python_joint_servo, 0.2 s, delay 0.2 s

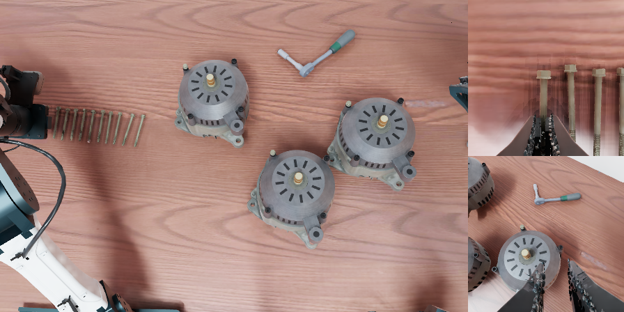R joints -19 78 83 -62 -41 -44, 332 -254 307, 61 47 -63, 61 -80 -1, 18. L joints 34 122 79 -29 14 35, 395 482 25, 39 -1 -92, -5 -100 -1, 3. Camera -3 1 921, 35 8 -93, 5 -100 -7
right.servo_j([-0.327, 1.361, 1.452, -1.079, -0.709, -0.762])
right.gripper.move(0.018)
left.servo_j([0.586, 2.127, 1.383, -0.515, 0.250, 0.618])
left.gripper.move(0.003)

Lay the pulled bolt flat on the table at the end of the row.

right.servo_j([-0.331, 1.384, 1.462, -1.085, -0.692, -0.763])
left.servo_j([0.599, 2.166, 1.395, -0.491, 0.288, 0.649])
left.gripper.move(0.000)
